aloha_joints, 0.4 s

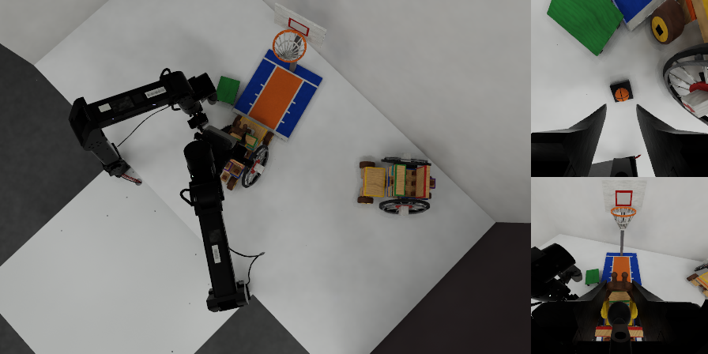R joints 57 98 100 -38 35 22, 348 36 274, 82 25 -52, 29 -96 -1, 42. L joints -15 101 81 -69 0 5, 315 219 81, -1 0 -100, -34 -94 0, 47. Camera 244 -179 1233, 8 7 -99, 71 -70 0
[-0.260, 1.757, 1.419, -1.206, -0.003, 0.088, 0.53, 0.992, 1.703, 1.745, -0.662, 0.615, 0.376, 0.48]

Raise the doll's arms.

[-0.260, 1.757, 1.419, -1.206, -0.003, 0.088, 0.52, 1.000, 1.695, 1.675, -0.673, 0.623, 0.388, 0.00]
